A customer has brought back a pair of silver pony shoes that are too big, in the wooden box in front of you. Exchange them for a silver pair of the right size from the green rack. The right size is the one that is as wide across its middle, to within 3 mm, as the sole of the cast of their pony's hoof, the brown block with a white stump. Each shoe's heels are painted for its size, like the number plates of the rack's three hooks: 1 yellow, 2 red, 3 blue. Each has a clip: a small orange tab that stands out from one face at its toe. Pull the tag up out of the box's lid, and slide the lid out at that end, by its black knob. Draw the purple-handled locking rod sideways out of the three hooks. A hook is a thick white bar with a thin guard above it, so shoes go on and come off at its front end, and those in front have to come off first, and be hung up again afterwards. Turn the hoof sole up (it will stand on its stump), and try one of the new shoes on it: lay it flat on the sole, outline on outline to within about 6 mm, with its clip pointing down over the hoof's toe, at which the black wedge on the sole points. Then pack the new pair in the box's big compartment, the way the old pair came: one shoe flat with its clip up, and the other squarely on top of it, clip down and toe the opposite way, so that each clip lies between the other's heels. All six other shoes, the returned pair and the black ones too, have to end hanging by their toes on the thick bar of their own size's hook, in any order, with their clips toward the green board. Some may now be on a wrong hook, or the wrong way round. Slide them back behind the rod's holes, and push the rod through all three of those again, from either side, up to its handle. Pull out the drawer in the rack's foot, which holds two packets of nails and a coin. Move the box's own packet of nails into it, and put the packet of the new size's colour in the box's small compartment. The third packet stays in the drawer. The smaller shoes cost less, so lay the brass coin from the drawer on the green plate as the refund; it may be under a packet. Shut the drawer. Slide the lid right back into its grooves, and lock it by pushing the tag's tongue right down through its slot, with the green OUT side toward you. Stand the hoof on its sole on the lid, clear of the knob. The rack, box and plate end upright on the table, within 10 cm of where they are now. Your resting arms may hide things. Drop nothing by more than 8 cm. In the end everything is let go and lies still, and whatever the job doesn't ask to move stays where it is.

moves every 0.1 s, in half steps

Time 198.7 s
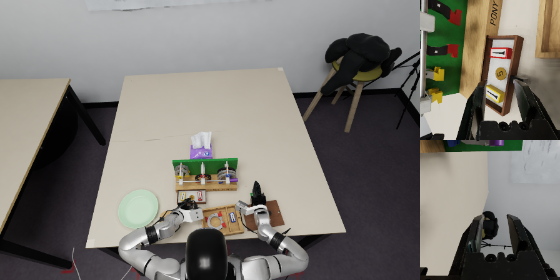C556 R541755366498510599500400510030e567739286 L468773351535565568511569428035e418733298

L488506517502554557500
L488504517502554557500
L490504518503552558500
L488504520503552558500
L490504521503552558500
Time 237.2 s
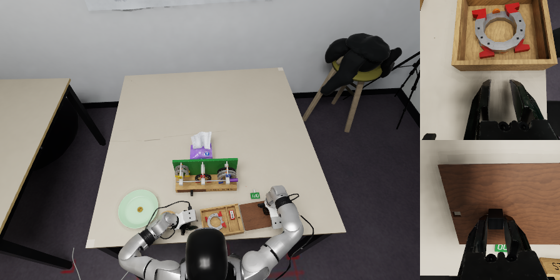C556 R556780340500600500401500485018e560716308 L475783329569572511515501401025e417741290

L504500496
L503500497
L504500493
L503500494
L504500496
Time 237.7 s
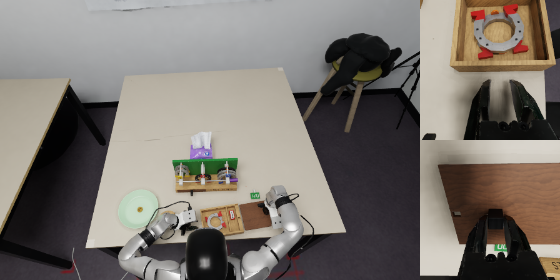C556 R556780340500600500401500485018e560716308 L475783328569571511515500401025e417741290

L501500499
hold
R496498501 L507502499
R492498500 L514504500
R489500500 L517506500
R487500498 L516508502
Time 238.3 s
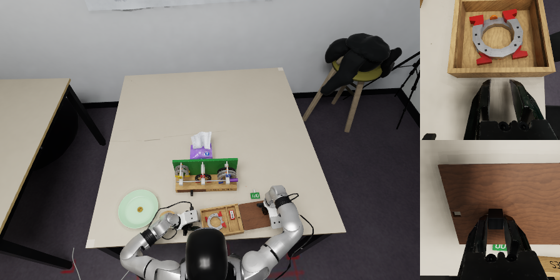C556 R554780340500600500401500486018e560715308 L478783328570570510515500401025e418742291

R489502500503498500490 L508506503
R490506501 L503504503
R492508500 L497504503
R496510498
R489508497
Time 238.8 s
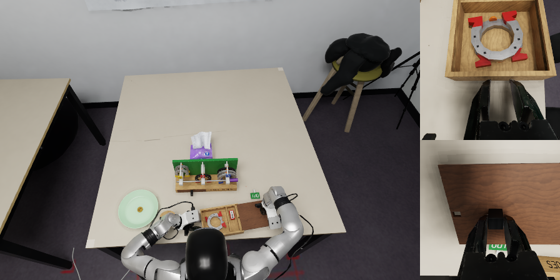C556 R553780340500600502401500485018e560716308 L479784328570570510515499401025e418743292

R487504495
R485504495
R482504495
R482502495
R479502495e494492506
